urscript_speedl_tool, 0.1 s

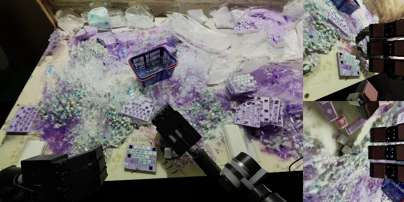R 62 584 218, -83 54 14, 10 -11 99, 33, tips -23 92 160, -33 124 153, -39 146 130, -37 164 104. L -158 468 19, 74 42 -52, -66 35 -66, 31, tips -19 -100 155, -32 -131 149, -39 -149 123, -38 -168 97. Camera 619, 1 85 53, 100 -2 0

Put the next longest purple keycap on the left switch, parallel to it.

speedl(in_tool([-0.008, -0.003, 0.007, 0.00, 0.00, 0.00]), a=5) # right
rq_move(185) # right
set_thumb([0.000, 0.000, 0.000]) # right
set_index([0.000, 0.000, 0.000]) # right
set_middle([0.000, 0.000, 0.000]) # right
set_ring([0.000, 0.000, 0.000]) # right
speedl(in_tool([0.000, 0.000, 0.000, 0.00, 0.00, 0.00]), a=5) # left
rq_move(191) # left
set_thumb([0.000, 0.000, 0.000]) # left
set_index([0.000, 0.000, 0.000]) # left
set_middle([0.000, 0.000, 0.000]) # left
set_ring([0.000, 0.000, 0.000]) # left
